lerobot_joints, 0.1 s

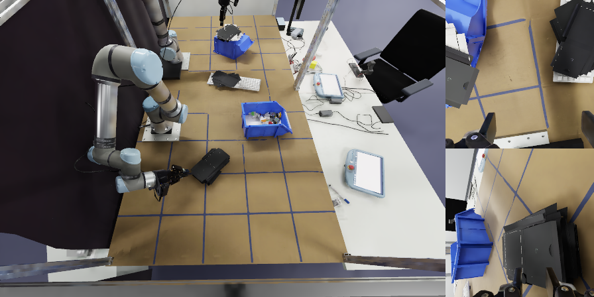R joints -15 -73 116 -84 -47 -70, 217 -772 125, 80 35 -49, -36 -38 -85, 28. L joints -88 -84 -91 -100 92 12, 431 261 369, -9 3 -100, -17 -99 -2, 87. Camera 421 -1131 1018, 0 49 -87, 100 -1 -1
{"right_j1.pos": -14.6, "right_j2.pos": -73.0, "right_j3.pos": 115.5, "right_j4.pos": -84.1, "right_j5.pos": -47.1, "right_j6.pos": -70.4, "right_grip.pos": 32, "left_j1.pos": -88.5, "left_j2.pos": -84.5, "left_j3.pos": -91.1, "left_j4.pos": -99.6, "left_j5.pos": 92.1, "left_j6.pos": 11.8, "left_grip.pos": 99}

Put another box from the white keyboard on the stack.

{"right_j1.pos": -14.8, "right_j2.pos": -73.4, "right_j3.pos": 115.1, "right_j4.pos": -83.4, "right_j5.pos": -47.3, "right_j6.pos": -70.6, "right_grip.pos": 32, "left_j1.pos": -88.5, "left_j2.pos": -84.5, "left_j3.pos": -91.1, "left_j4.pos": -99.6, "left_j5.pos": 92.1, "left_j6.pos": 11.8, "left_grip.pos": 99}
